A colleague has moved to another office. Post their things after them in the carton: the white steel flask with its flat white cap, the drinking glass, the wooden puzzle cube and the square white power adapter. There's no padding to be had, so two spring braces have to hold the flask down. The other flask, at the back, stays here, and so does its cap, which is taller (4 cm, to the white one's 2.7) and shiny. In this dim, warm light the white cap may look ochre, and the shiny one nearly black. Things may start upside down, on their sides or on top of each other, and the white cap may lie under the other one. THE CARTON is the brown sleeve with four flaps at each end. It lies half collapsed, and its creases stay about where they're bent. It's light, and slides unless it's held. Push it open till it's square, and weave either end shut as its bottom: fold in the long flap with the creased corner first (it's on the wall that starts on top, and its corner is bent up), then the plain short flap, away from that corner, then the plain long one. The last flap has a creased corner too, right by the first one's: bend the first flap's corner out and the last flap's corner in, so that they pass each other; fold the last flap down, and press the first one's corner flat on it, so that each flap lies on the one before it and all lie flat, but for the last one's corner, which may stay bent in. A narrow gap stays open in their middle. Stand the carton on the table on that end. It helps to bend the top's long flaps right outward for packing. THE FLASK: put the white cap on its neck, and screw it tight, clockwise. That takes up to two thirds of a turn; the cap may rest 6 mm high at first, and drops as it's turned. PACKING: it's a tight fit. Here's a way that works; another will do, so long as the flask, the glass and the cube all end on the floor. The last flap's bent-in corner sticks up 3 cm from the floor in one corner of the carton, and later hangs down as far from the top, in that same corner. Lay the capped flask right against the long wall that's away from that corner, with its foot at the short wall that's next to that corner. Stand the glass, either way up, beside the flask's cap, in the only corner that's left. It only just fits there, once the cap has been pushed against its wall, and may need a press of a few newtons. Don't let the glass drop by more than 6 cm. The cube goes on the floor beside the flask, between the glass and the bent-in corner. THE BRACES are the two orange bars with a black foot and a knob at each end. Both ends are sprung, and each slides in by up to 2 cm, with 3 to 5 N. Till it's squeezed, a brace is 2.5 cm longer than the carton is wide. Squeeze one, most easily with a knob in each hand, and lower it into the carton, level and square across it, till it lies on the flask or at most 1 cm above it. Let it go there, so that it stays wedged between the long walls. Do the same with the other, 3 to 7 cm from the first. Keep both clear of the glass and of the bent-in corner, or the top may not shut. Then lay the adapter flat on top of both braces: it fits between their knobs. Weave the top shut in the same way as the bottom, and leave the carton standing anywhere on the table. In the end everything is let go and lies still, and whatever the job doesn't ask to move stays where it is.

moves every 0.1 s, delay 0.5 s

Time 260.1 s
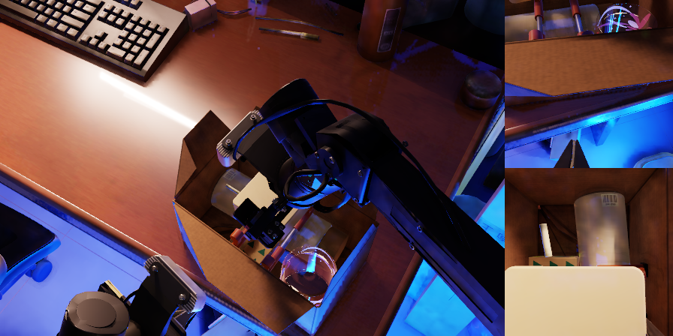C559 R504684345468591525563501578078 L483692313558558557571500429000

L497504500
L497502501
L498501502
L498501502
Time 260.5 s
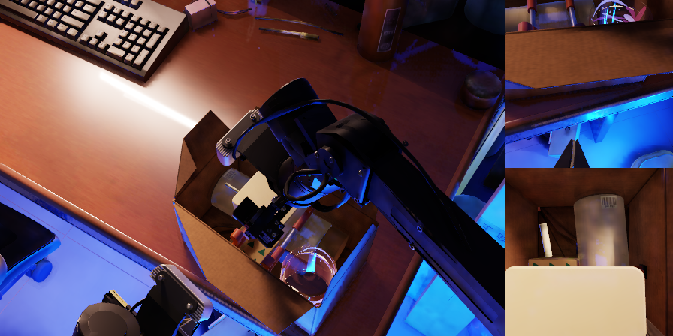C559 R504684345467591525563501578078 L484694311556559558572500430000

L498501502
L498501502
L498501502
L498501501
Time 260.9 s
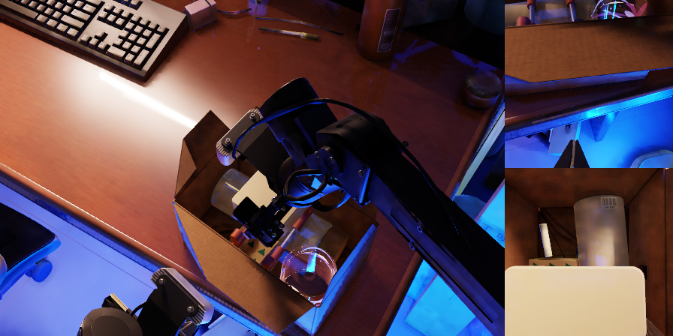C559 R504684345467591525563501578078 L484694310555559558572500431000

L498501501
L498501502
L498501502
L498501502
L498501501
L498501501
L498501501
L498501501
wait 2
R499506500
R499512500
R499517499
R499517499
R499515500
R499515501
R500516500
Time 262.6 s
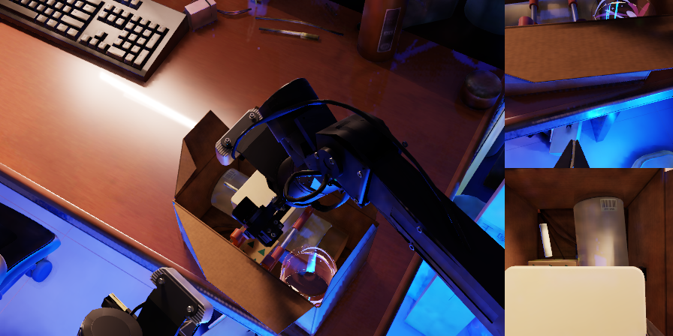C559 R503685346467591526562500578078 L483694310555560559573501432000

R501516500
R501515500
R501515501
R501509501
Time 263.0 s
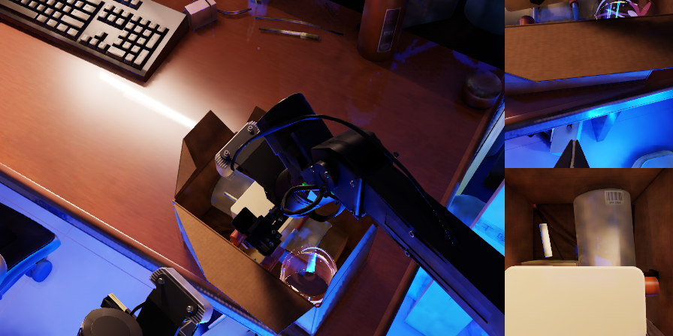C559 R503691345467591525562500578078 L483695310554560559573501432000

R501504500
R501501500499500499514
R502502500499500499510
R502502499499500499509
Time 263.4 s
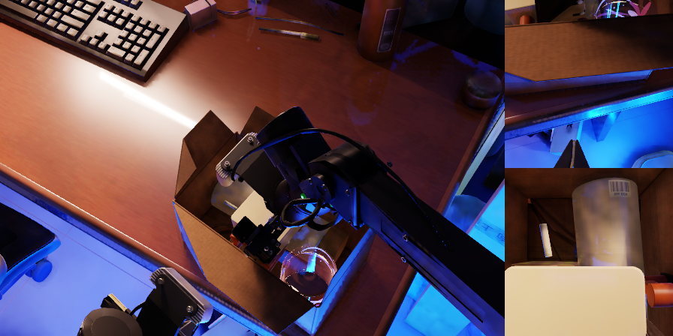C559 R503697345467591525562500578078 L483695310554560559573501432000

R503506497
R503506497
R503506498
R503506497
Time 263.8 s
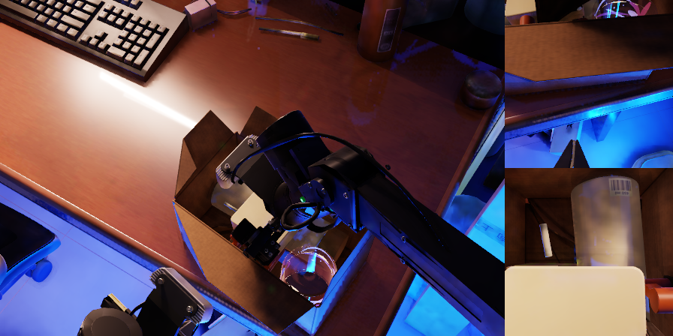C559 R503697346467591526562500578082 L483695310554560559573501432000

R504493496
R506480495
R508472493
R510473491497500498500
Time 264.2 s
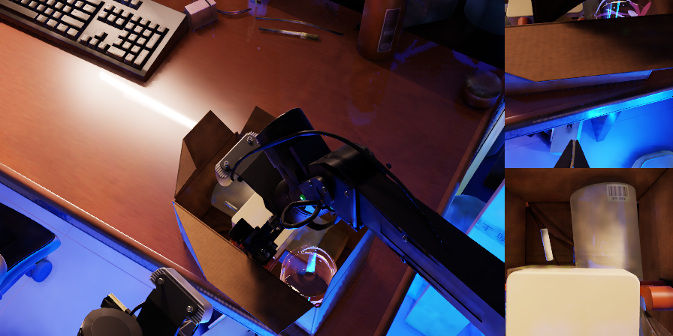C559 R502697346467590527562500578087 L483695310554560559573501432000

R509488491496500497500
R507501493496500497500
R505509494496500497500
R504509496496501497500
R504509496496501498500
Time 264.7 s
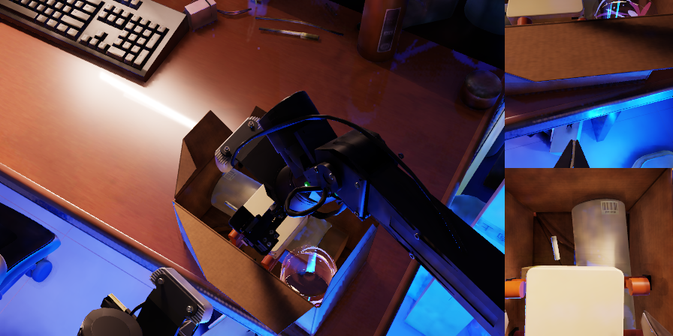C559 R503686346465589529562499578087 L483695310554560559573501432000

R504509496497500498500
R504510496496500497500
R504509497497500498500
R504509496497500498500
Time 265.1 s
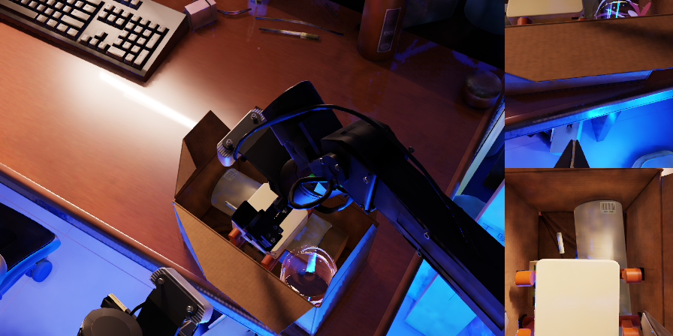C559 R504683345466590528562499578087 L483695310554560559573501432000

R504510497497501498500
R503508497497501498500
R503508497497500498500
R503508497497500498500
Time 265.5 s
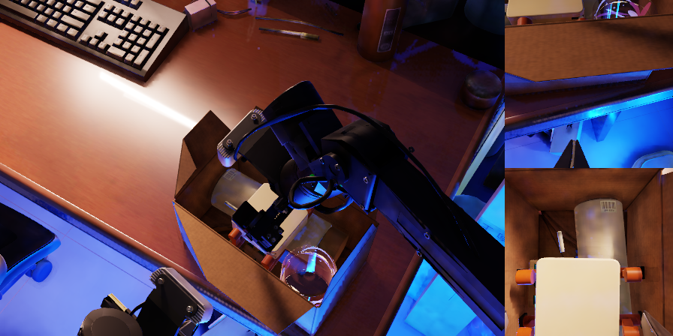C559 R504683345466590528562499578087 L483695310554560559573501432000

R503507497497500498500
R503508497497501498500
R504509496497500498500
R504509496497500498500
R503509496497500498500
R503507497497501498500
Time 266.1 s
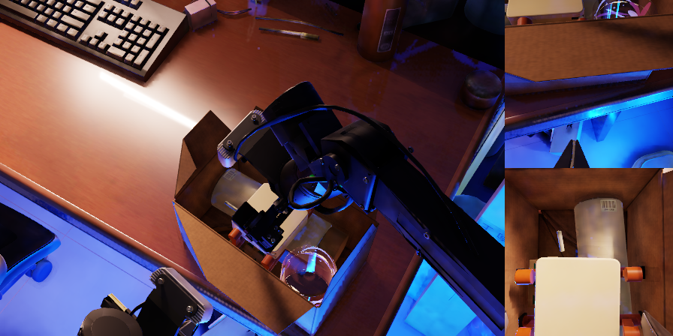C559 R504683345466590528562499578087 L483695310554560559573501432000

R503507497497501498500
R503507497497500498500
R504508496497500498500
R504509496497500498500
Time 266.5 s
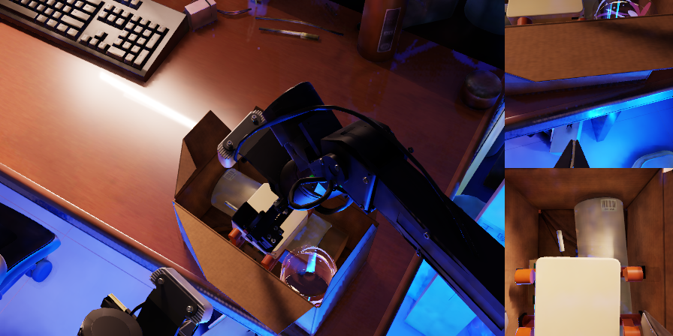C559 R504683345466590528562499578087 L483695310554560559573501432000

R504509496497501498500
R503508497497501498500
R503507497497500498500
R503507497497500498500
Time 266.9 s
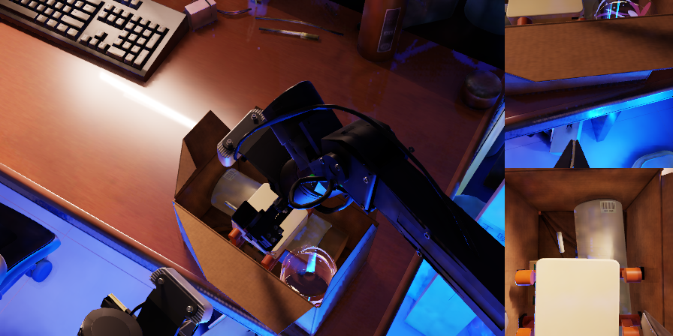C559 R504683345466590528562499578087 L483695310554560559573501432000

R504508497497500498500
R504509496496501498500
R504509496496501498500
R512500488498497498460 L506502508500494500500
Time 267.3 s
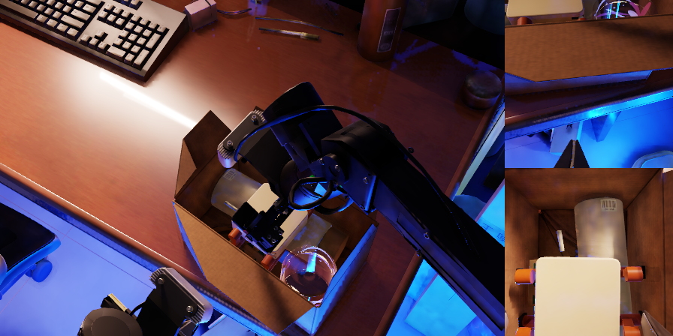C559 R504683345466590528562499578087 L483695310554560559573501432000

R521490481500493499460 L512504516501488499500
R523485479501491500460 L514502520502486498500
R524486477501491500460 L513495520502486497500
R526491475500492500460 L512492519502487497500
R525492476500493500473 L510492516502489497500
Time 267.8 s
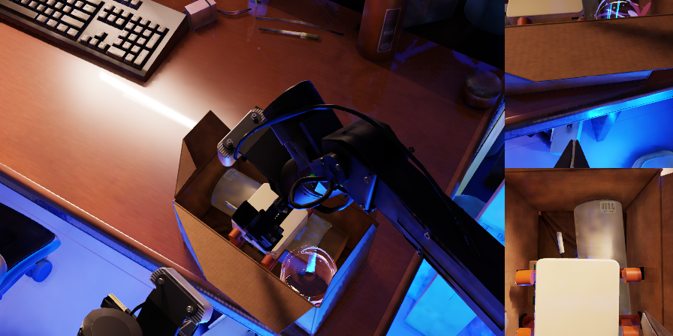C559 R504683345466590528562499579080 L483695311554560559574501432000

R526493476501493501491 L506485511502493498500
R527496473501494502500 L504477507501497499500
R525497475501494503500 L502476504
R526501477501495505500 L502478505
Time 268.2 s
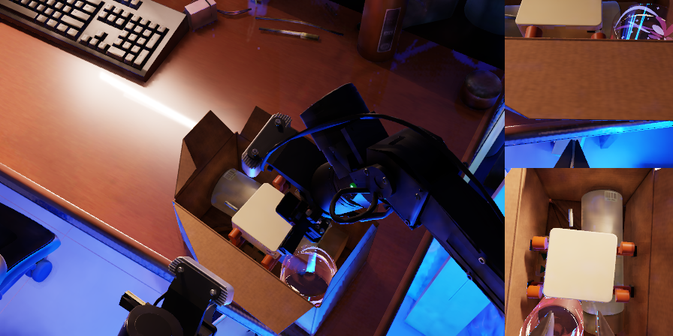C559 R512674338461587529554496584018 L488696317544559567583501444000

R528507476500496506500 L504477507
R521508480499497504500 L505482507
R515514485499497506500 L508486512
R515524486498497509500 L513487518
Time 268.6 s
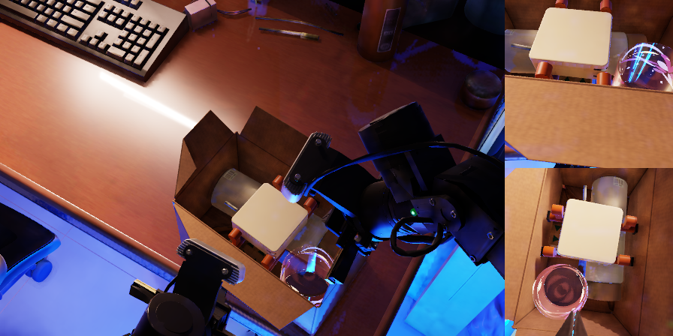C559 R521668329456584531548493587000 L491690321541556572587500450000

R511534491497497511500 L518490524
R503537497497495511500 L519495526
R498526499497496507500 L519506525
R498512498498497504500 L518512523
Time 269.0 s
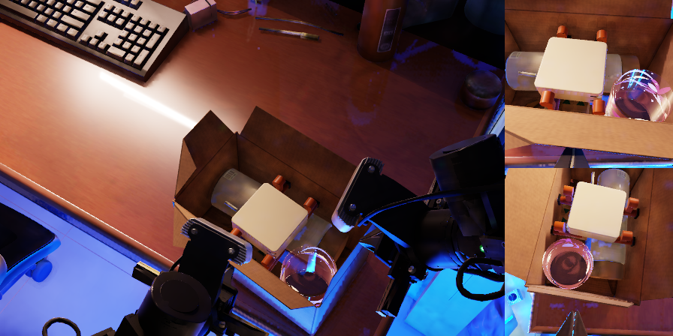C559 R530667322448579533546493589000 L494682323541557572587500451000

R498506498498498502500 L514520518
R499507496496499501500 L511525514
R500508496496499500500 L506517508
R500508496496500500500 L502509502
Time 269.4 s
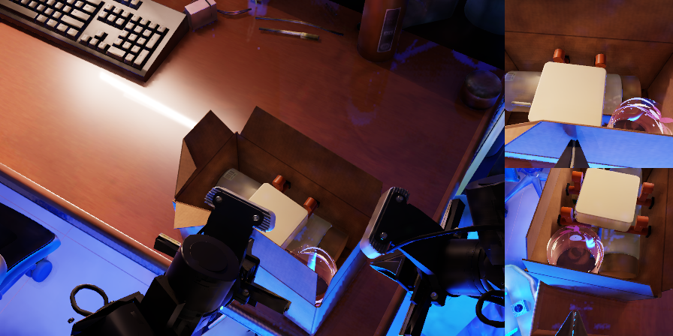C559 R534677320439573531544498590000 L500681332540558571587500451000

R500509496496500500500 L499489503500503501500
R500509496496500500500 L497475507501506502500
R493508502496500500500 L489469514502511502500
R485508507496500500500 L483471518502515502500
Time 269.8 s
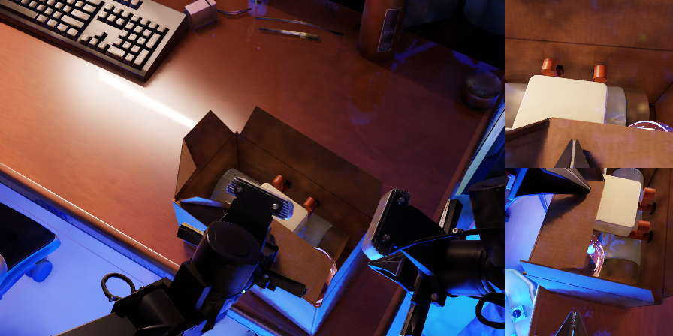C559 R534677320436570531542498591000 L505688338540557572587500452000

R484508509496500499500 L483481516501515503500
R486509510496501499500 L481483513501515503500
R485510511496501499500 L477483512501516502500
R484512511496501499500 L473482513501516502500
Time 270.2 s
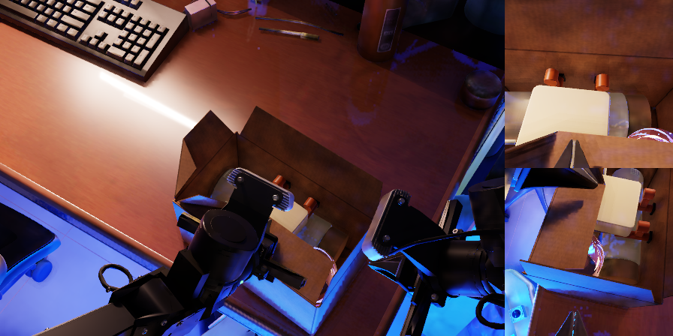C559 R533677320436570531542498591000 L504684341543556571585501448000

R485515510497501499500 L472484512500516501500
R486519510497501500500 L472488511499516501500
R487521509497501500500 L471492510499516502500
R490525507497501499500 L470495510499517501500
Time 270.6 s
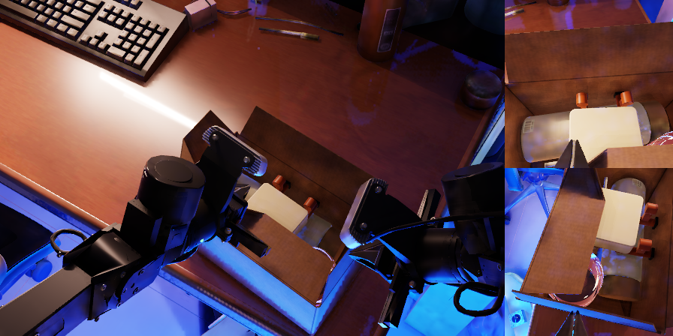C559 R527678324436570530541498591000 L497676348552556564576503436000

R493529504496501499500 L470496511499517501500
R495530502496501498500 L472498510498516501500
R498523500496501498500 L476504512498520500500
R500516498496501498500 L477509514497523500500
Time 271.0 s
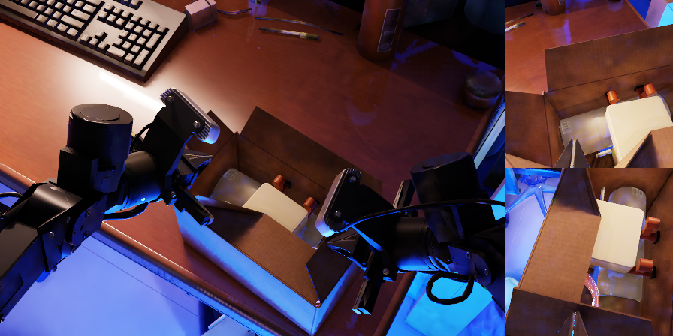C559 R521681328435570530541498591000 L485670355561556556565504424000

R502513497496501498500 L487509506497516499500
R502503508496500498500 L499511501498514499500
R502493519497498497500 L508509505499515498500
R502485524498497497500 L507516510498516498500
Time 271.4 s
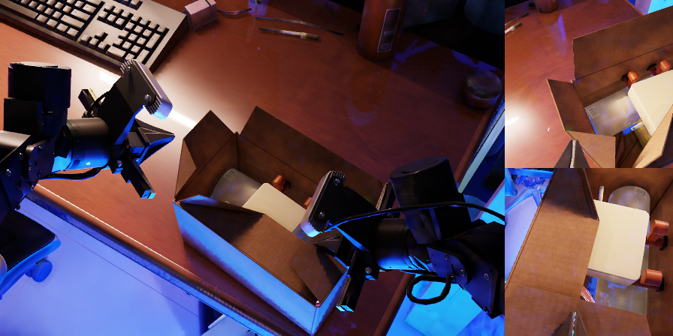C559 R518686331435570531541498591000 L473668362569558544551504414000

R502495511496497498500 L505512503498511498500
R503497511495498497500 L511511502499510497500
R504493517494498497500 L519512507500512496500
R504486524495498498500 L524521510499514496500
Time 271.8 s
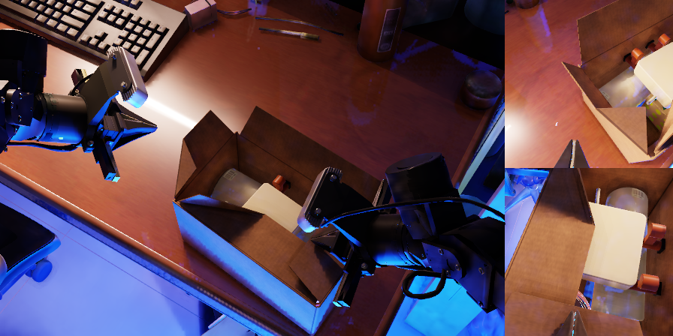C559 R518685334436570531541498591000 L468673367575559529534503406000

R504497512495498498500 L518515502497510497500
R506501512494499498500 L508502496498505497500
R506497519493500498500 L502492495499502497500
R509493527493501498500 L501493496499501497500
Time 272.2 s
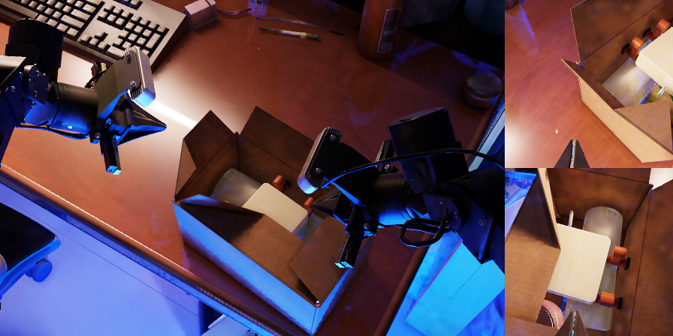C559 R518678343436571531539495592000 L470679372578560519521503402000

R510502527492501498500 L502494496499501497500
R510510527492502499500 L502496496499501497500
R507525524492502500500 L502495496499501497500
R504533520494501501500 L502495496499501497500
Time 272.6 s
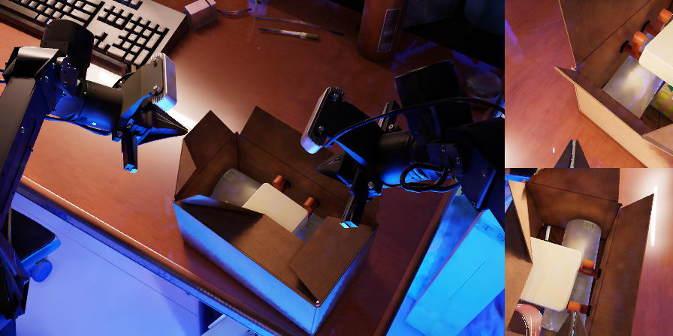C559 R520671352437571531539495592000 L475685374580560510511502401000

R499541514495500502500 L502494496499501497500
R496544511498499503500 L502494496499501497500
R495537507498499503500 L502494496499501497500
R489519494498499502500 L502494496499501497500
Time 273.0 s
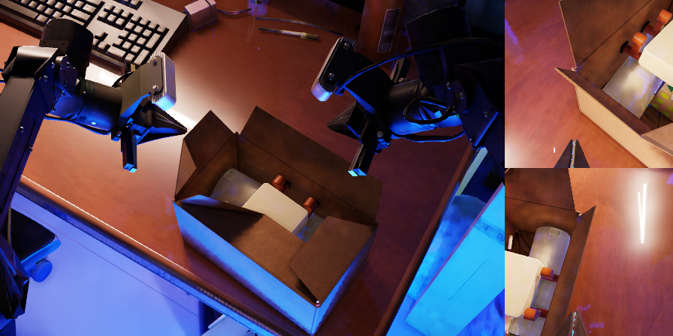C559 R524668365439573531542496591000 L475685374580559510511502401000

R484503482498499502500 L502494496499501497500
R479495473497499501500 L501495497
R480492473 L500496498
R482501472496501500500 L500497499
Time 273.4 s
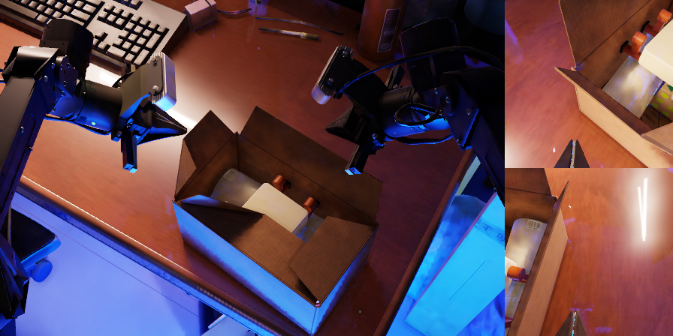C559 R524680370438572530543499590000 L475685374580559510511502401000

R481509470495501500500 L500498499
R482519472496501500500 L500498499
R484525475496501499500 L500498499
R491521483496501499500 L500498499
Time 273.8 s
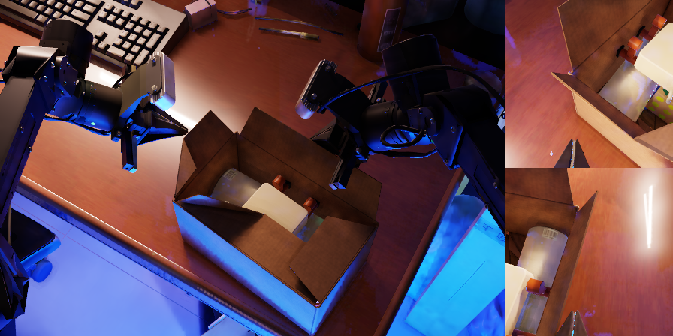C559 R517679365436570530541498591000 L476684373581558509511501401000

R495523488495501499500 L500498499
R497525490496500500500 L500498499
R496528490495500499500 L500498499
R498526491495500499500
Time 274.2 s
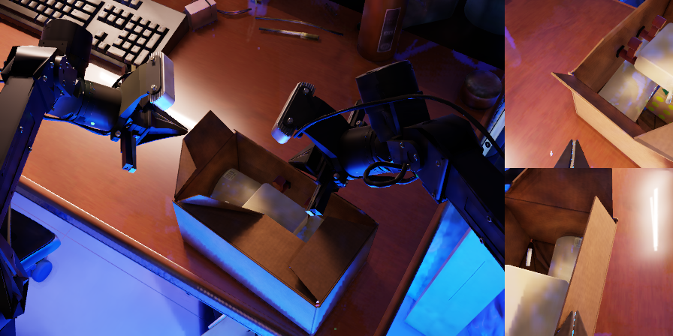C559 R510680356436570531541498591000 L476684373581558509511500401000

R500519493495500499500
R501515493495500498500
R502510493495500498500
R502508493495500498500
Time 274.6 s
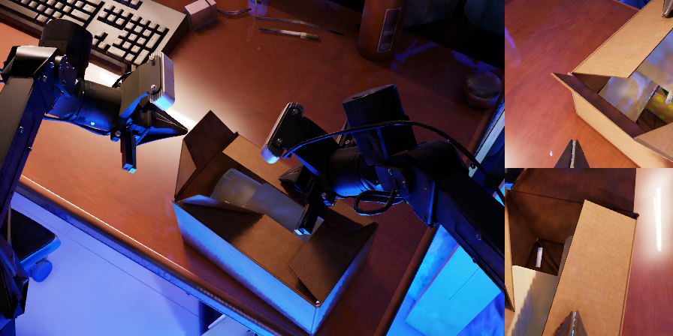C559 R507685353435570532542498591000 L476684373581558509511500401000

R502505493495500498500
R502503494495500498500
R502500495496501498500
R502500495496501499500
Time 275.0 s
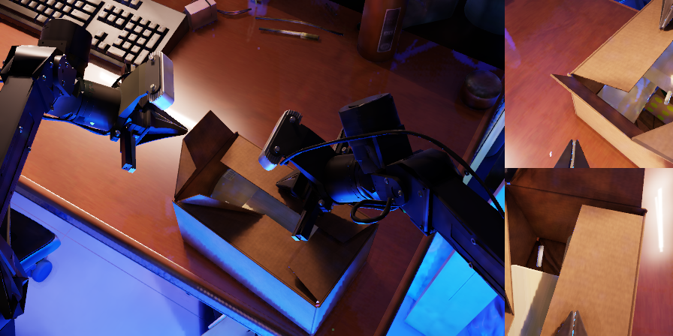C559 R507687353435569532542497591000 L476684373581557509511500401000

R502503495496500499500
R502506496496500499500
R502508496496500499500
R502508496496500499500
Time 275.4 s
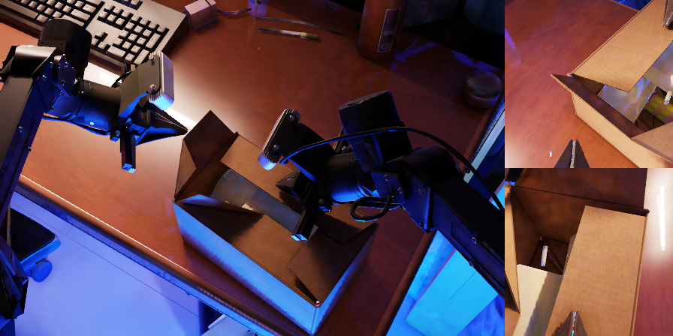C559 R507686352435570531541498591000 L476684373581557509511500401000

R502508496496500499500
R502508496496500499500
R502509496496500499500
R502508496496500499500
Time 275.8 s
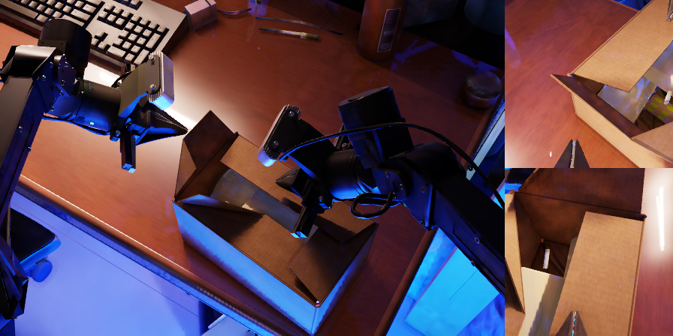C559 R507684352436570531542498591000 L476684373581557509511500401000

R501507497497500499500
R501507497
R501507498
R501507498
R501507498
R501507498
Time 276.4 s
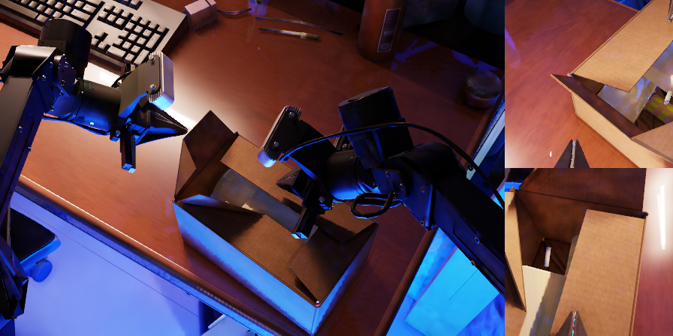C559 R507684352436571530542499591000 L476684373581557509511500401000

R501507498
R501506498
R501504498
R500503498
R500502499
R500502499
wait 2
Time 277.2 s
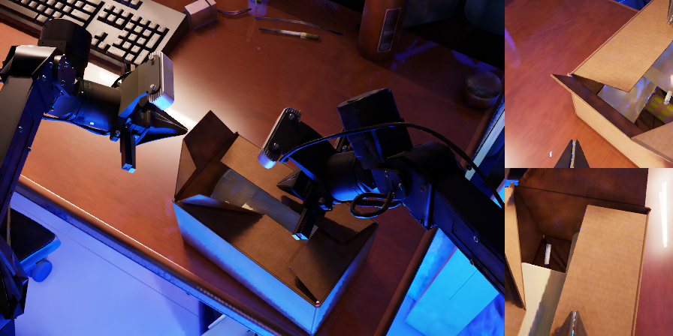C559 R507685351436571529542500591000 L476684373581557509511500401000

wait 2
R513495500499502500540 L505497496
R527488501499504501540 L510493492
R536481502500505501540 L514490490
R523484501501502501530 L511494494
R522492500501504501517 L510497495
R529495501501507502507 L511498493
R539493505502511502500 L514496491
R526492505503507502500 L512497494
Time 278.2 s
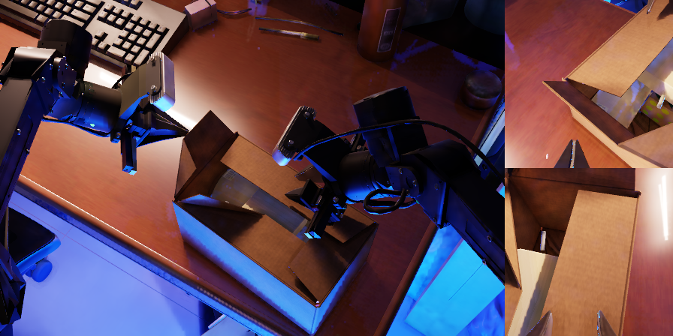C559 R513684352437572530545502589036 L477682371582557509510500401000

R524496504503507502500 L511501495
R529500505503509503500 L513505493
R538500507504512504500 L515506491
R525497506504508503500 L513504494
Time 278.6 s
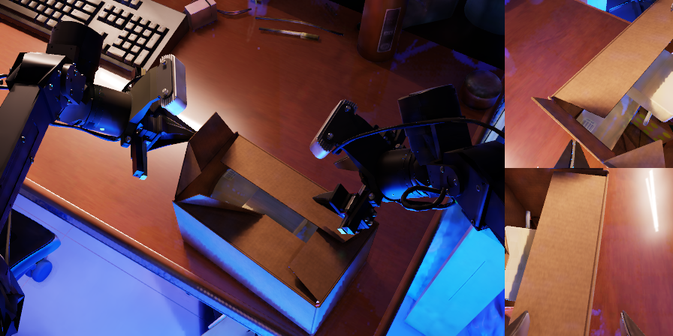C559 R524681352439571534552503585059 L482679367582557509510500401000

R524494506504505502500 L510508496
R529494505504503501500 L510513496
R539494506504505500500 L512516495
R525495504503502500500 L510512497
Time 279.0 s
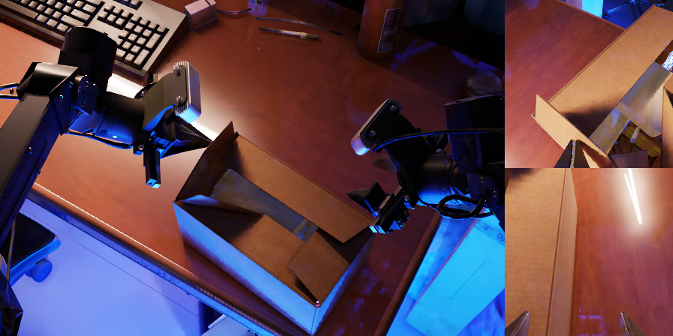C559 R536682352442569542561504579059 L486679364582557509510500401000

R509497500 L508518499
R499498499 L509527497
R499498499 L507524498
R500498500 L503514501
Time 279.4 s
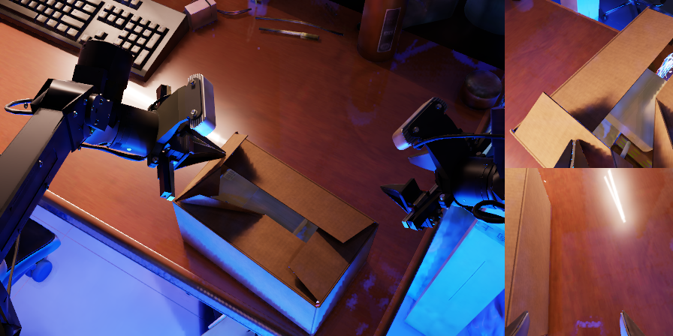C559 R548681354444566550568503573059 L490681361582556508510500401000

R500498500 L492496496503502503500
R500498500 L483486489507506505500
R500498500 L477477483509510506500
R500498500 L484484490507507504500
